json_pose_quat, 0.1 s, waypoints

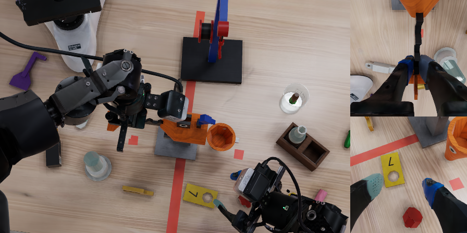R 206 -95 56, 30 73 -62, 91 -41 -4, 52. L 307 91 108, 0 -1 -100, -100 2 0, 6. Camera 56 -18 910, 31 4 -95, 12 -99 0
{"right": {"position": [0.206, -0.095, 0.056], "rotation": [0.254, -0.759, -0.482, -0.357], "gripper": 0.052}, "left": {"position": [0.307, 0.091, 0.108], "rotation": [0.004, 0.699, -0.715, 0.004], "gripper": 0.006}}

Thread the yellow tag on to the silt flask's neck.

{"right": {"position": [0.198, -0.075, 0.046], "rotation": [0.290, -0.695, -0.560, -0.345], "gripper": 0.058}, "left": {"rotation": [-0.001, 0.702, -0.712, 0.002], "gripper": 0.000}}
